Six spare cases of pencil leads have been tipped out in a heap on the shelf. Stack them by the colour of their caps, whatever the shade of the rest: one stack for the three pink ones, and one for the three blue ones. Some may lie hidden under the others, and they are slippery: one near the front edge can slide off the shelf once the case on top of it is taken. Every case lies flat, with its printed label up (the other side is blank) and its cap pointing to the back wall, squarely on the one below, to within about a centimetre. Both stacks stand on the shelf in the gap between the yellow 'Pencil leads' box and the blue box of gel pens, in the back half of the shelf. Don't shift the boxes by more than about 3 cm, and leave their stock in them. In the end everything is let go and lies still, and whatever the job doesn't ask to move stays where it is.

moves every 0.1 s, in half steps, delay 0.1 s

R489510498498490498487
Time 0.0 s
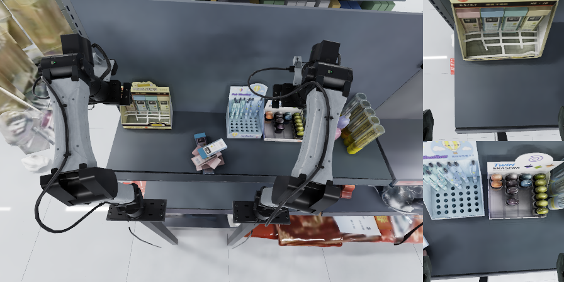C560 R566636364503587550600498497098 L428639366502589545600498499098

R479520498497478496487
R454544494492450491479
R431556490494426489486
R404574485495398487493
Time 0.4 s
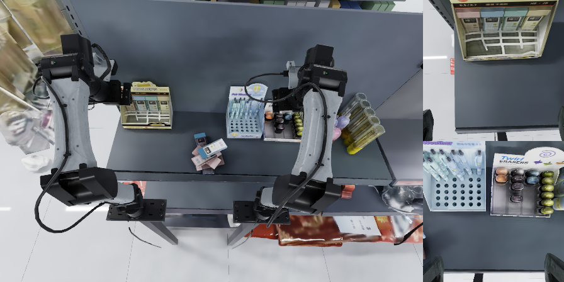C560 R561643363498590544599495514072 L428639366502589545600498499098

R388582486497380486500
R379590486500368488500
R376590491502362491500
R378592488507360497500
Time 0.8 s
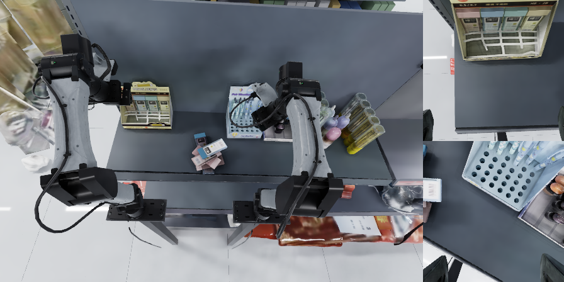C560 R544660360481593531572492569072 L428639366502589545600498499098

R376596491508358500500
R374602489511358506500
R374602489512358510500
R384590489513372514500
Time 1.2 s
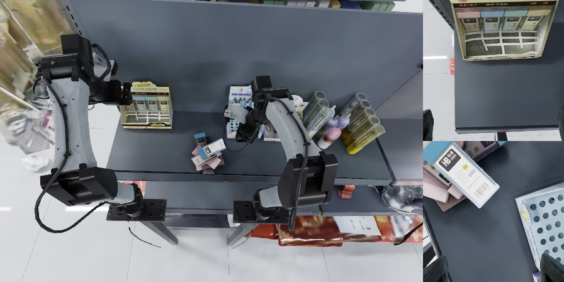C560 R526678358467594511510492599072 L428639366502589545600498499098

R394576489512384518500
R421550490512414518500
R443534486507436517500
R465514486503460514500
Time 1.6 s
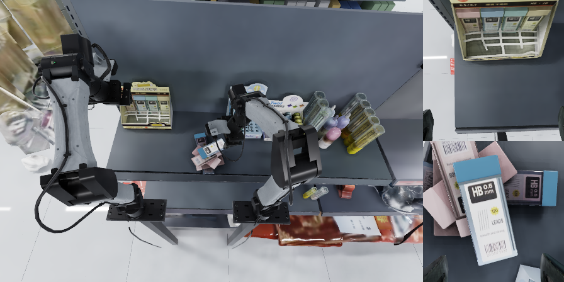C560 R513689358460592498463486592072 L428639366502589545600498499098

R479504486498476511500
R486500482495486507500
R488498482493492507500
R490498481491494506500
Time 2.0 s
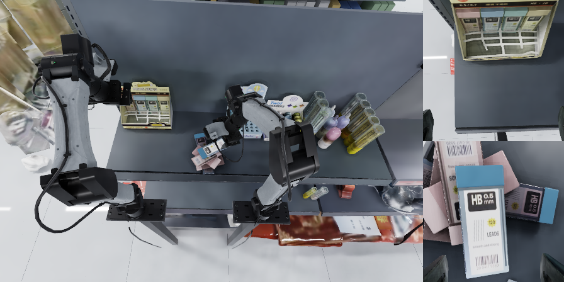C560 R511690359459591498456482588072 L428639366502589545600498499098

R490498479491496506500
R492498481491496504500
R495500485493498503500
R500500488494500501500
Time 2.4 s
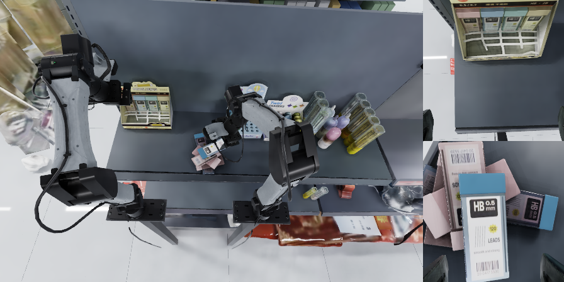C560 R510690357457590495454483587072 L428639366502589545600498499098

R501500494
hold
hold
hold
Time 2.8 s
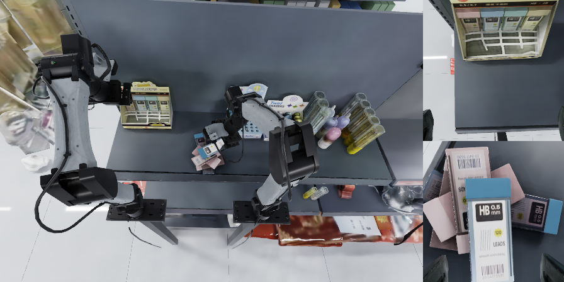C560 R510689356456590493454484587072 L428639366502589545600498499098

hold
R498518502493500497500
R494536503489498494500
R492548501486496492500
R489548504488494492500
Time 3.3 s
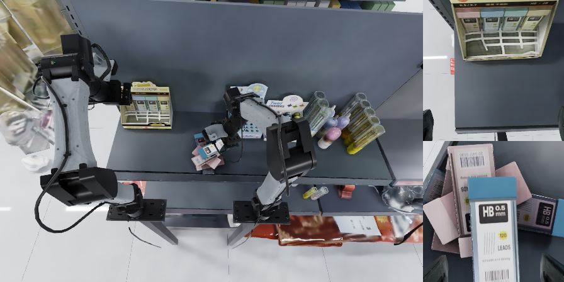C560 R510695355459590486453492588072 L428639366502589545600498499098

R490534510493496493500
R492528514495498495500
R493516518
R495508519
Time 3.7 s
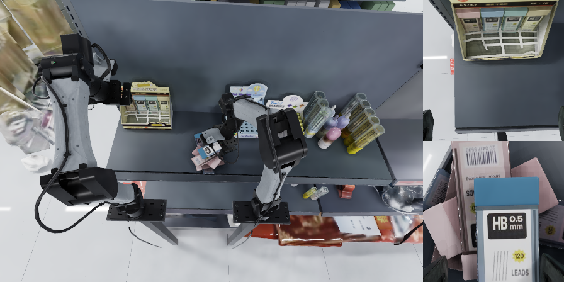C560 R509701354462590479451500587072 L428639366502589545600498499098

R495500519506498499500
R497498517
R497498517
R499498514
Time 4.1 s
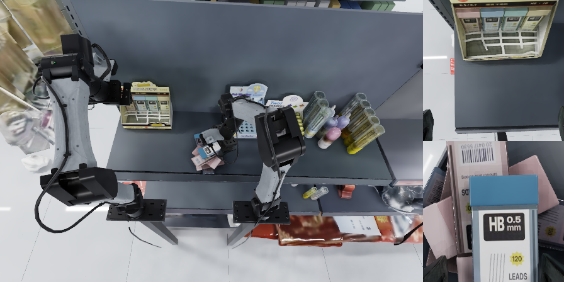C560 R508701354462590479451500587072 L428639366502589545600498499098

R499496514
R498498513
R500500508
R503502504
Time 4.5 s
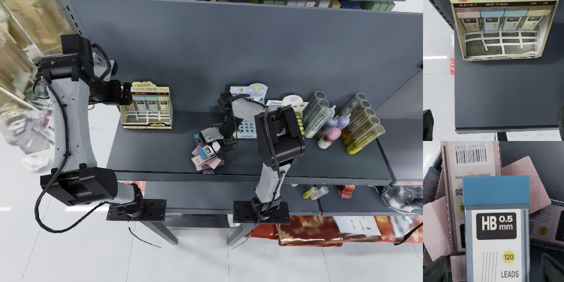C560 R508701356461590480451498587072 L428639366502589545600498499098

R503502504
hold
hold
hold
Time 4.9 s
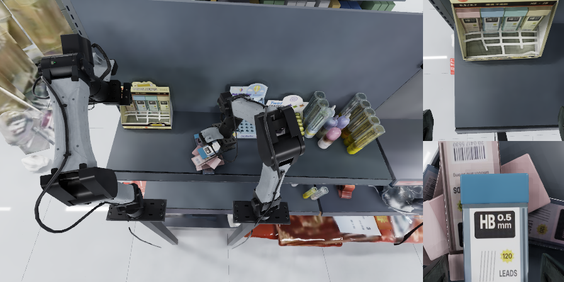C560 R508701356462591480451498587072 L428639366502589545600498499098

hold
hold
R500500500500500500467
R500500500500500500467
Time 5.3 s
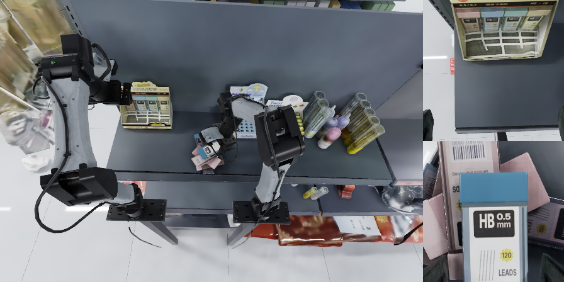C560 R508701356462591481451498587057 L428639366502589545600498499098

R500500500500500500483
R500500500500500500494
R500500498500500500494
R500500498500500500494
R500494500502500502504
R500490500
R500472500509502504500
R498456500515502505500
R492440510521516504500
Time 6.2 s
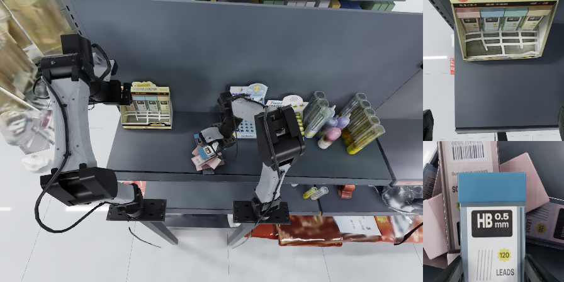C560 R508700357462591482451496587046 L428639366502589545600498499098

R485434515520530500500
R471452528510558490500
R461474542501584484500
R449494562496612480500
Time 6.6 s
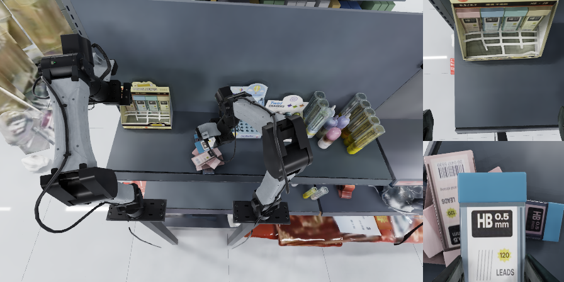C560 R503692359463593496466491594046 L428639366502589545600498499098

R443506578494632481500
R442520584493646487500
R445522588499654492500
R447518587507658503500
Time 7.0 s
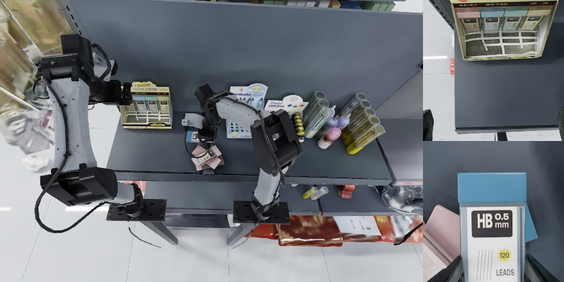C560 R494695368477597510524496597046 L428639366502589545600498499098

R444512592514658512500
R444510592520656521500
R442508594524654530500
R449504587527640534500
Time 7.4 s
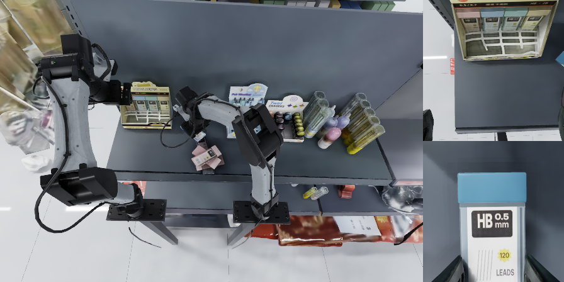C560 R484700378489596527581493558043 L428639366502589545600498499098

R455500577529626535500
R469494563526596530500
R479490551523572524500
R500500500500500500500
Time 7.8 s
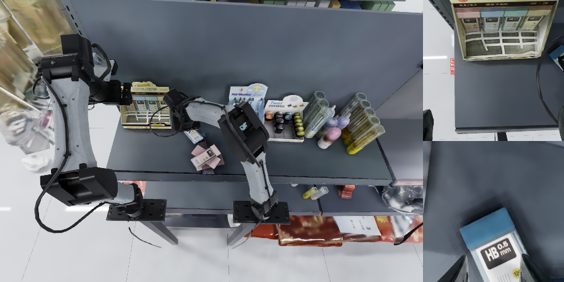C560 R478702384495592539599501512041 L428639366502589545600498499098

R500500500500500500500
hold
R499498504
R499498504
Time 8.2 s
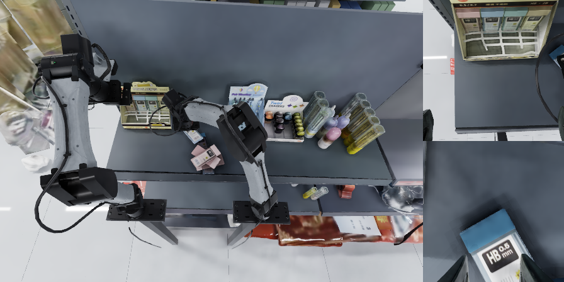C560 R478703384495592538599500513041 L428639366502589545600498499098

R497496505
R504492497502492502515
R509486492502480500515
R522476476500456498524
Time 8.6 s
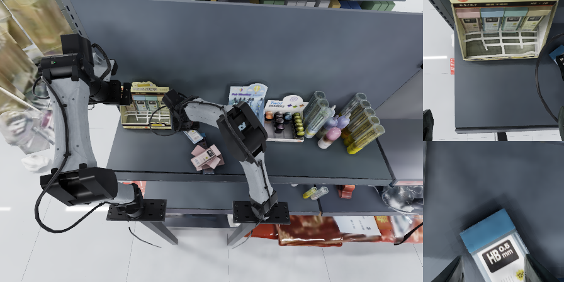C560 R479704383495593537599499516055 L428639366502589545600498499098

R530460462500436498517
R533442461504426501509
R528436466507422503500
R512454479507442503500
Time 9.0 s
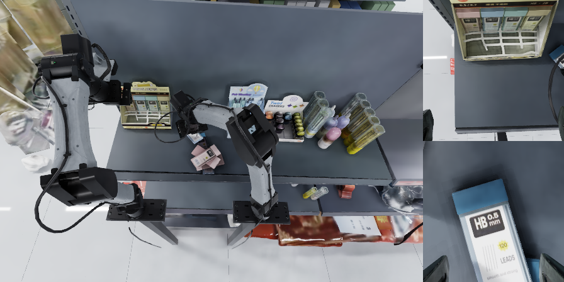C560 R485699377487594532590497544071 L428639366502589545600498499098

R502474489505462503500
R499490492502478502500
R501494494502486502500
R502492498503492504500
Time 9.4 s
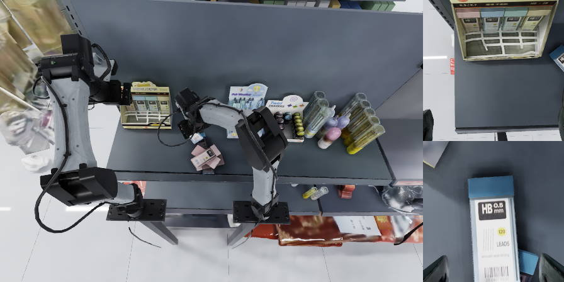C560 R485697376483594531583497556071 L428639366502589545600498499098

R502490500503494504500
R500486502
R499484504
R498490502
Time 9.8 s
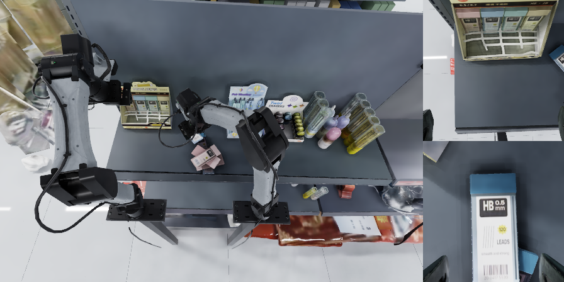C560 R485696375481593531581497559071 L428639366502589545600498499098

hold
hold
hold
hold
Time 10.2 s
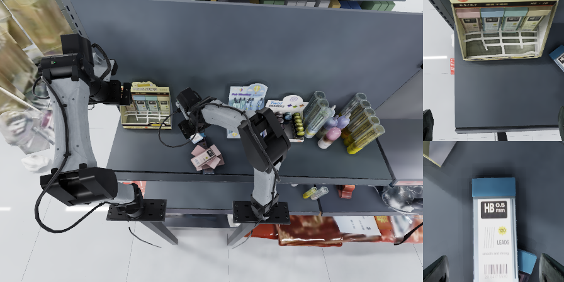C560 R485696375480593531581498559071 L428639366502589545600498499098

hold
R499518504495502497500
R497536507491502494500
R494550511488502492500
R492562514486502490500
R492554512486502492500
R492542510491502494500
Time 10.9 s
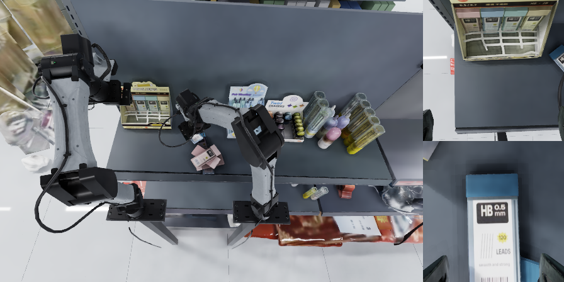C560 R485703376484595526581498558071 L428639366502589545600498499098

R493528507493502495500
R493522505493502497500
R494516503495502497500
R494514503
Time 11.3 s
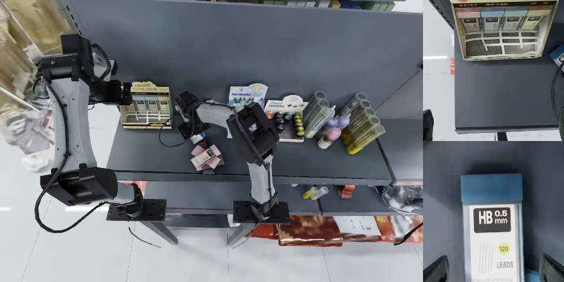C560 R484705377485596525581498558071 L428639366502589545600498499098

R496514503
R496514503
R496514503
R498512500
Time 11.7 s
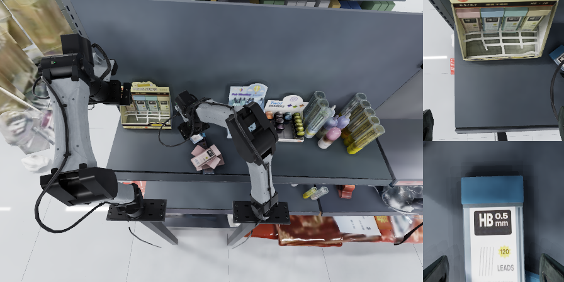C560 R484706378485596525581498558071 L428639366502589545600498499098

R500508498
hold
hold
hold
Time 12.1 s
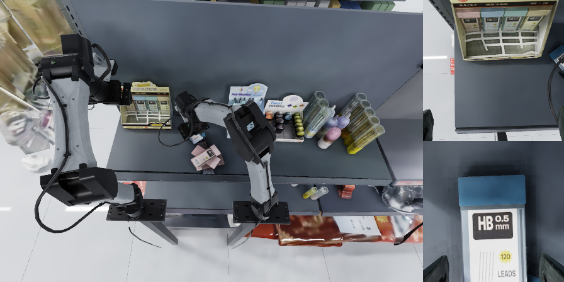C560 R484707378486596523582498558071 L428639366502589545600498499098

hold
hold
R500500500500500500468
R500500500500500500469
R500500500500500500484
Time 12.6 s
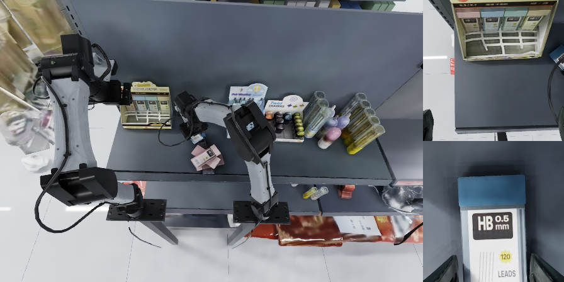C560 R484707378486596523582498558047 L428639366502589545600498499098

R500500500500498500493
R500500500500500500493
R500500500500500500494
R500494500500500500504
R500490500502500502490
R500476500505500503490
R500464500507500507504
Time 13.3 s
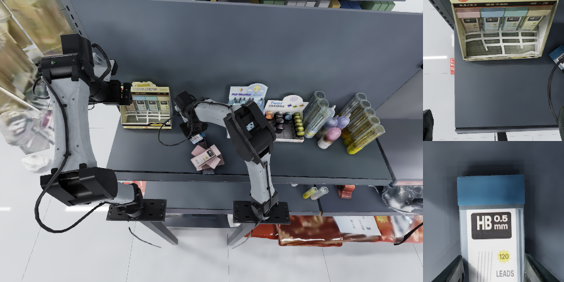C560 R484707378486596523582498558046 L428639366502589545600498499098

R500436502514500512500
R500410502519502515500
R494408511522518518500
R490420520522534518500
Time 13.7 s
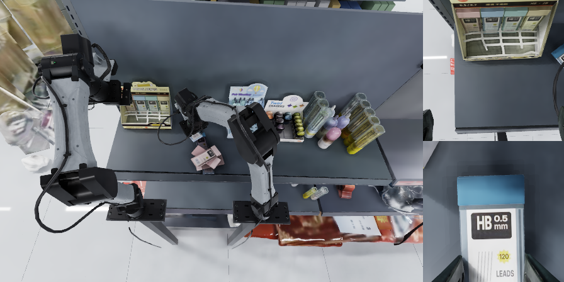C560 R483698378481594529583499556046 L428639366502589545600498499098

R482468536517562517500
R471498552515582515500
R465512563517588517500
R471528564515586515500
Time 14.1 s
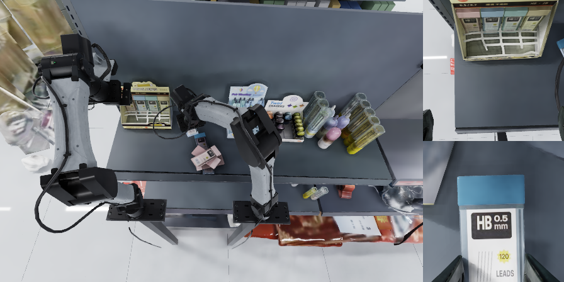C560 R479697384487591539596502528046 L428639366502589545600498499098

R490522545512566510500
R498504535512548508500
R500488524511528506500
R499484518511516504500
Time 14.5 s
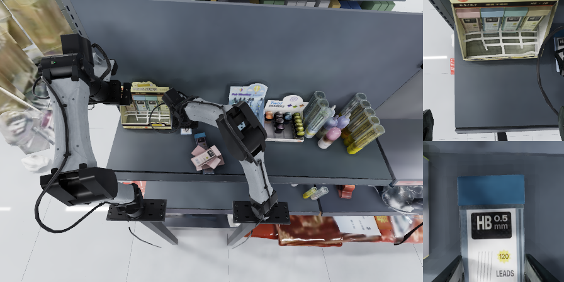C560 R477702388494590543600505502046 L428639366502589545600498499098

R500488512509510502500
R500490510508506500500
R500490510508504500500
R500492508508502499500
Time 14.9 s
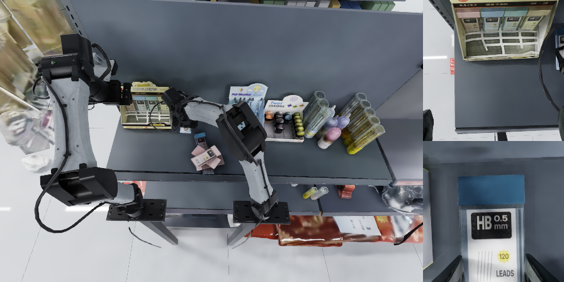C560 R477701388495590544600506499046 L428639366502589545600498499098

R500492508508502499500
R499494504
R500496502
hold
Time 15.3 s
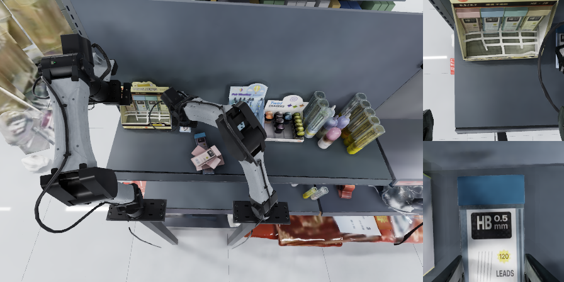C560 R477700389496588547600505499046 L428639366502589545600498499098

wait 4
R502502500
R502504500
R500510502496500499500
R499514504
R499516506495500497500
R497520507493500495500
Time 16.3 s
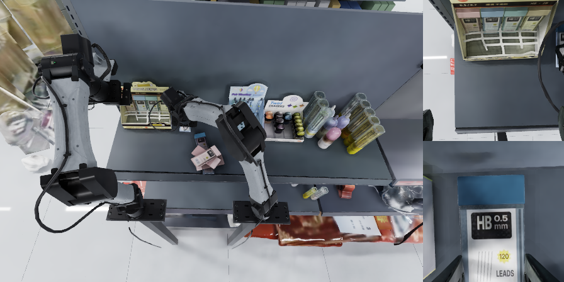C560 R477701390496588547600505499046 L428639366502589545600498499098

R496522509493502495500
R498524509493502495500
R499520506493502495500
R501520506493500495500
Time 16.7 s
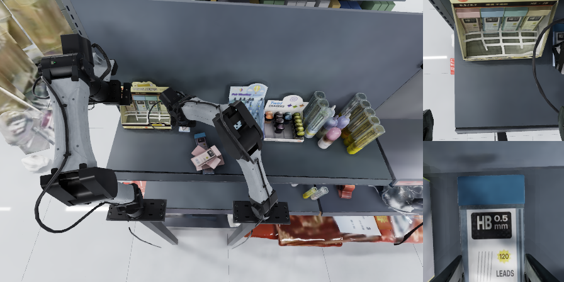C560 R476703391498589546600504498046 L428639366502589545600498499098

R499520506493500495500
R499522506493500495500
R501526506493502495500
R503528506493502495500
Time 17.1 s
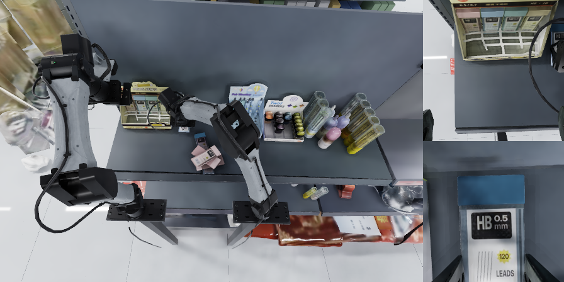C560 R475705391499589545600502498046 L428639366502589545600498499098

R503526506493502495500
R503526506493500497500
R503526504495500497500
R505524503495500497500
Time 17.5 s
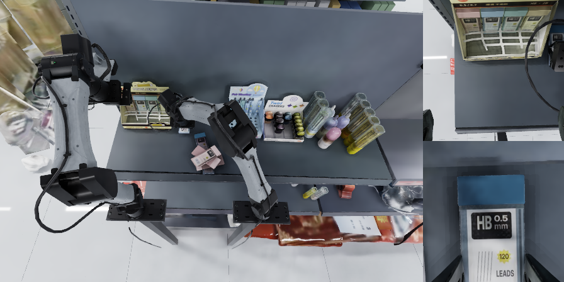C560 R475707391500590543600501498046 L428639366502589545600498499098

R503528504495500497500
R503532504493500497500
R503532504495500497500
R503530506
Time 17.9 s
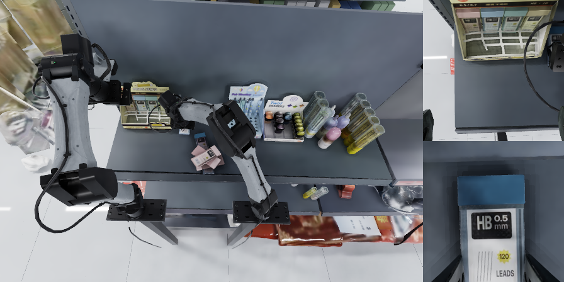C560 R475710391501591542600500498046 L428639366502589545600498499098

R503532506495500497500
R505532503493500497500
R500500500500500500500
hold
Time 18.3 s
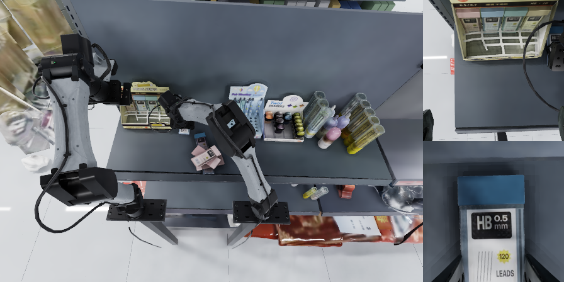C560 R475710392500590543600501498046 L428639366502589545600498499098

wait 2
R504502501500500500517
R502502500500500500517
R502502500500500498512
hold
